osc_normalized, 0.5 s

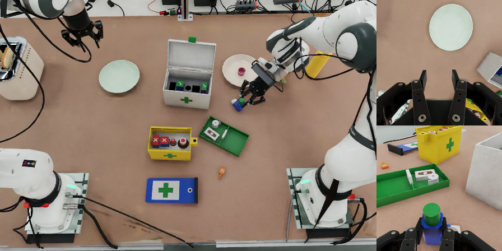R 378 -250 43, -47 70 -53, 83 56 0, 32. L 468 356 329, 0 0 -100, 33 -94 0, 49. Camera -231 7 1070, 44 -1 -90, -3 -100 0

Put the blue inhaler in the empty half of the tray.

[-0.001, 0.001, 0.031, -0.005, 0.001, -0.006, 1.00, 0.000, 0.000, 0.000, 0.000, 0.000, 0.000, -0.12]
